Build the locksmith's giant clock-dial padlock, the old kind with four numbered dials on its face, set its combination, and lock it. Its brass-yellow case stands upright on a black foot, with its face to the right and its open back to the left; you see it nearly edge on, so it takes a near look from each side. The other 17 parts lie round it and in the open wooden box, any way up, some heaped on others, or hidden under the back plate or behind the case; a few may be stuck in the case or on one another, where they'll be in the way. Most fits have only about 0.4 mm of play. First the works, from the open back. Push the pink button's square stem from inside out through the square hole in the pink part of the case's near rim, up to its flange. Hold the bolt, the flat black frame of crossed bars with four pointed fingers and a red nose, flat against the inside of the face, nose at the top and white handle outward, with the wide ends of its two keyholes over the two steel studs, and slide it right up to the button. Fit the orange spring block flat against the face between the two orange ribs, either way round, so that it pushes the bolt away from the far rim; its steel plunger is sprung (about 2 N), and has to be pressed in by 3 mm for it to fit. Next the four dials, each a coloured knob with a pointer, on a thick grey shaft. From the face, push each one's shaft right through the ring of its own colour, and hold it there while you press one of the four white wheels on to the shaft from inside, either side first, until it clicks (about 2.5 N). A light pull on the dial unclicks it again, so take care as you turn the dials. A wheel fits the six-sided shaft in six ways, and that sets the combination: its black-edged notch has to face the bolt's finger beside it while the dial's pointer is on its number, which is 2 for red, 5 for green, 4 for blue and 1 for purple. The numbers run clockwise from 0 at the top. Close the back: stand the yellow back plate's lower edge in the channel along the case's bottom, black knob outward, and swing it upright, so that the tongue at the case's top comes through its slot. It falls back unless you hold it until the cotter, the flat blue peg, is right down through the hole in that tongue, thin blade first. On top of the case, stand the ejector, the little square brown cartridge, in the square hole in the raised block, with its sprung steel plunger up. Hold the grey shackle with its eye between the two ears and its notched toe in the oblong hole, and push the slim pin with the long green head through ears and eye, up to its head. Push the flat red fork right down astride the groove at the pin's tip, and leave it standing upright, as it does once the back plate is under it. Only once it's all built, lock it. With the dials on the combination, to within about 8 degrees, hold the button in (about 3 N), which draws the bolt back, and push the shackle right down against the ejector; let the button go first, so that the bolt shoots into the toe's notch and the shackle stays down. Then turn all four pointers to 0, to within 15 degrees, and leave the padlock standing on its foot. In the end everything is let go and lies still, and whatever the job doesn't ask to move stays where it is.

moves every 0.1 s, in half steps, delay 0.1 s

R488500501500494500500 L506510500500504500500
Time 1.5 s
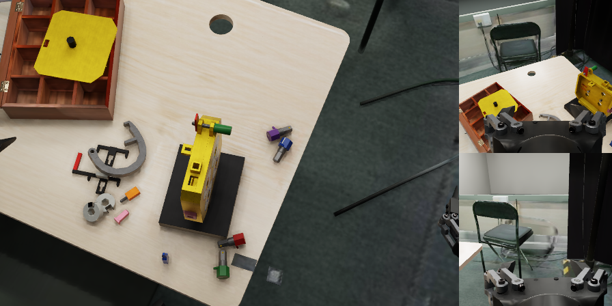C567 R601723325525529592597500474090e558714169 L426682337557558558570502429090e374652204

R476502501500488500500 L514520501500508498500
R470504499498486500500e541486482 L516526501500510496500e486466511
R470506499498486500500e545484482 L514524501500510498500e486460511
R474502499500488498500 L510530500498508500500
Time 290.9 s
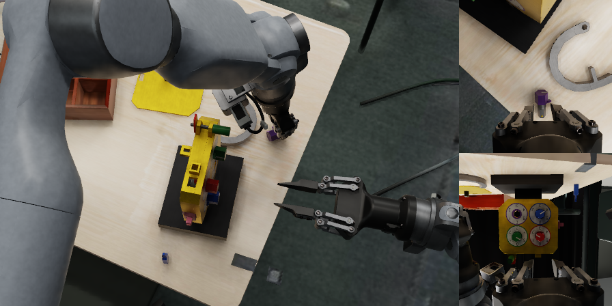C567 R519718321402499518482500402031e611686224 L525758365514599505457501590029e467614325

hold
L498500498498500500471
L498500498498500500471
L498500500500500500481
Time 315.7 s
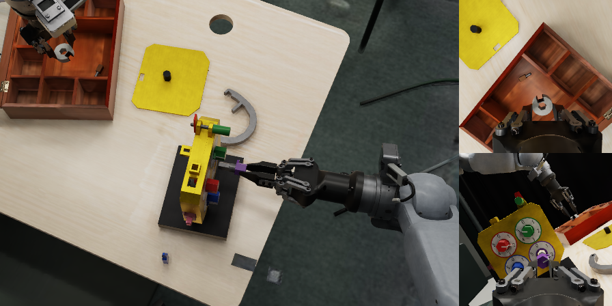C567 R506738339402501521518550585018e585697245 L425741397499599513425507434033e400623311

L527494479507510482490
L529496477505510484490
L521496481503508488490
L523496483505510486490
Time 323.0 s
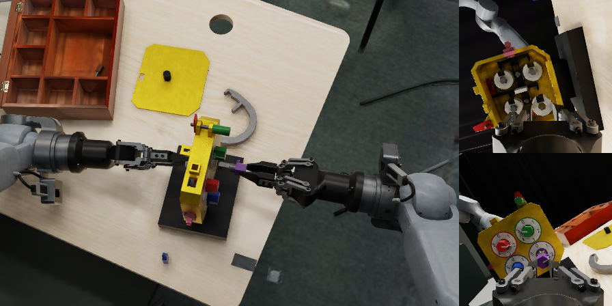C567 R506738339402501521518550584018e585697245 L486738343600497492505597525033e394670296

hold
R496498500
R496498500
hold
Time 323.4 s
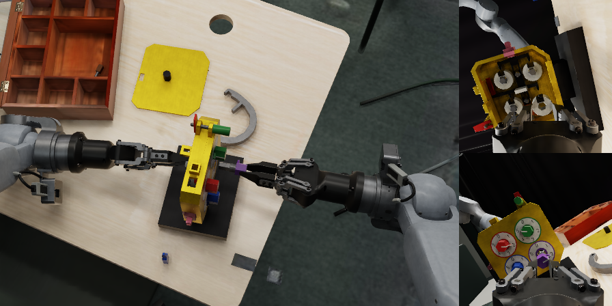C567 R506738339402500521518551584018e585697245 L486738343600497492505597525033e394670296

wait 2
R496500500
R494500500
R492500500
R492500502
R492500502
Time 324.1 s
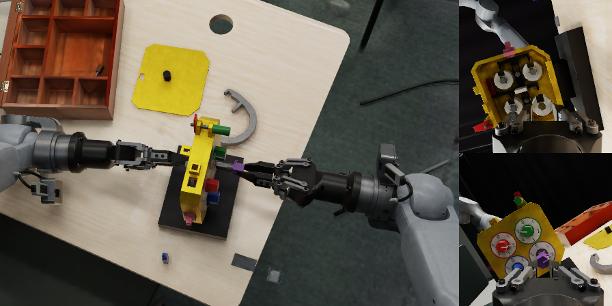C567 R505738339402500521518551584018e584697245 L486738343600497492505597525033e394670296

R492502502e508488510
R494502500e512486509
R494500500
R492500502
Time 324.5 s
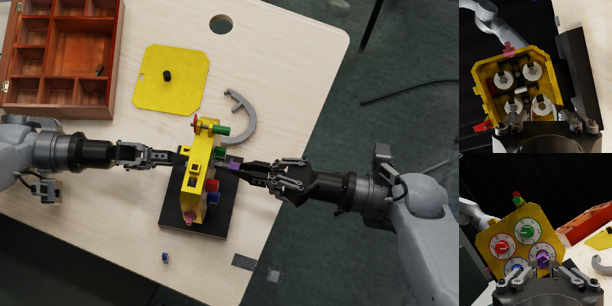C567 R503738340402500521518551584018e585696246 L486738343600497492505597525033e394670296

R488500503
R488500503
R492500502
R492500502e504490510
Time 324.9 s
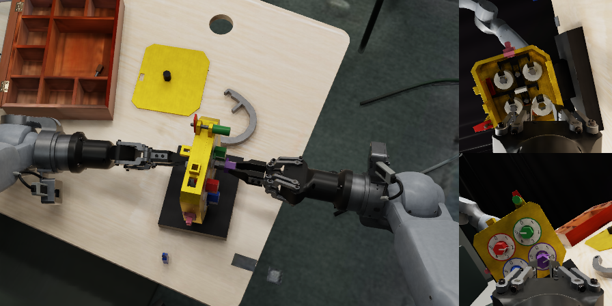C567 R502738340402500521518551584018e584696247 L486738343600497492505597525033e394670296

R490500502e506488510
R494500500
R496500500514500497490
R494500502528500495490
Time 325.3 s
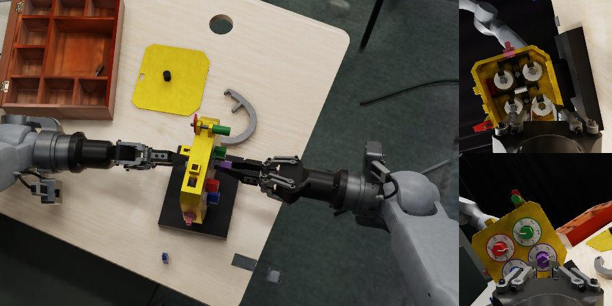C567 R500738340402500521518550585018e585695248 L486738343600497492505597525033e394670296

R494500502530500495490
R494500502528500495490
R496500500528500493490e510488508
R496500500528500493490e512486509
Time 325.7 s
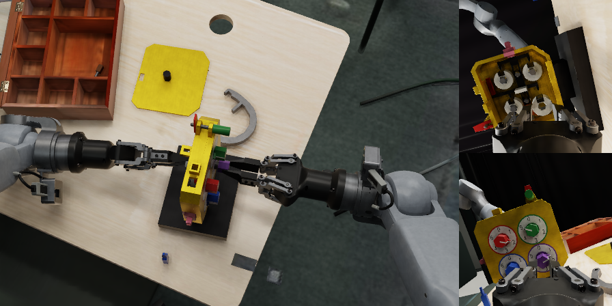C567 R499738341402499521520528594018e584695249 L486738343600497492505597525033e394670296

R498500500528500493490
R498500500528500493490
R498500500526500493490
R500500500526500495490
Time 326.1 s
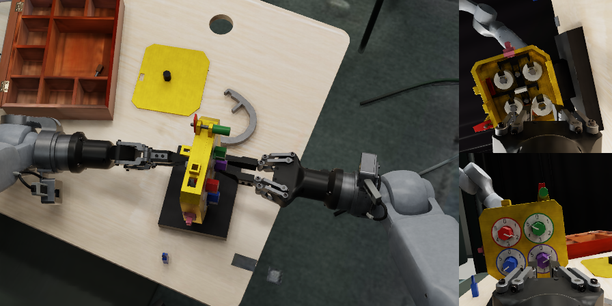C567 R498738341402500521521511597018e585693249 L486738343600497492505597525033e394670296

R498500500516498497490
R494500502
R494500502
R494500500
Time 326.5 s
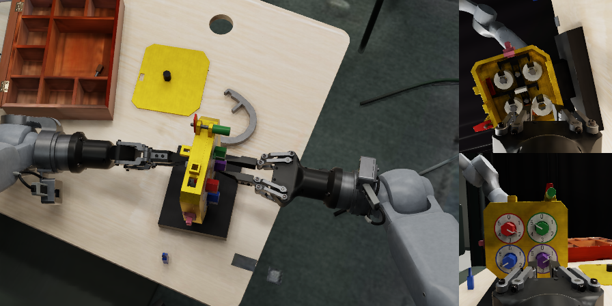C567 R498738341402499520520502598018e585693250 L486738343600497492505597525033e394670296

R500500500
hold
hold
hold
R498500500
R498500500
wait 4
L504500500500498502490
L506500500
L504496498
hold
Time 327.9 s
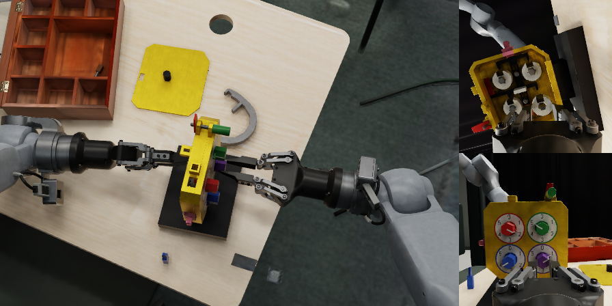C567 R498738341402500520520501598018e585693250 L487738343600498493504597525033e394670295

hold
hold
L502498498
L504500498
L506500498
